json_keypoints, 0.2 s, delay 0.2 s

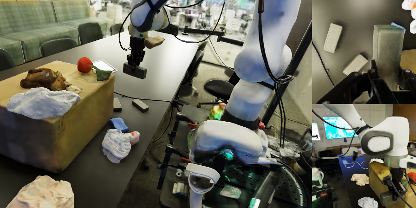R 495 -208 321, 1 -3 -100, 16 99 -3, 29. Camera 177 666 688, 17 -84 -51, -94 -29 16
{"arm": {"points": [493.5, -204.6, 440.9, 490.9, -231.9, 321.6, 498.5, -183.9, 320.3]}}

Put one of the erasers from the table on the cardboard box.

{"arm": {"points": [544.9, -146.9, 517.9, 542.3, -157.2, 398.0, 545.8, -137.3, 397.9]}}
